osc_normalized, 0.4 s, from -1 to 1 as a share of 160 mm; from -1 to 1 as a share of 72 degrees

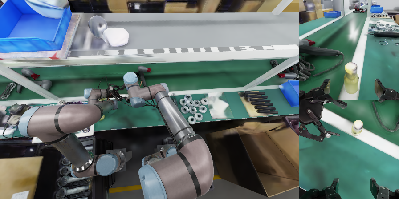R 427 31 183, -1 0 -100, 46 -89 0, 63. L 549 131 92, 23 -82 -53, -97 -25 -4, 84. Camera 75 -23 973, 41 -8 -91, -9 -100 4

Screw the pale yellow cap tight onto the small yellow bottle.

[0.000, 0.000, 0.000, 0.000, 0.000, 0.000, -0.42, -0.009, 0.025, 0.026, 0.000, 0.000, 0.000, -0.92]
